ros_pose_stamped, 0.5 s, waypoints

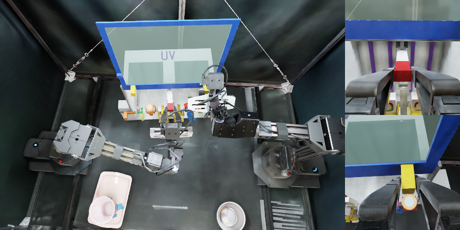R 195 -109 339, 85 6 -52, 8 -100 2, 16. L 136 18 284, 100 8 0, 8 -100 1, 20. Camera -192 -4 1000, 39 2 -92, 6 -100 1
right_pose: {position: {x: 0.1947, y: -0.1087, z: 0.3388}, orientation: {x: -0.871, y: -0.040, z: -0.489, w: 0.013}}
right_gripper: {position: 0.0162}
left_pose: {position: {x: 0.1361, y: 0.0184, z: 0.2840}, orientation: {x: -0.705, y: -0.030, z: -0.708, w: 0.026}}
left_gripper: {position: 0.0201}

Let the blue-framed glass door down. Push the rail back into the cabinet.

right_pose: {position: {x: 0.1946, y: -0.1079, z: 0.3458}, orientation: {x: -0.869, y: -0.039, z: -0.493, w: 0.024}}
right_gripper: {position: 0.0000}
left_pose: {position: {x: 0.1839, y: 0.0255, z: 0.2845}, orientation: {x: -0.705, y: -0.035, z: -0.707, w: 0.030}}
left_gripper: {position: 0.0000}
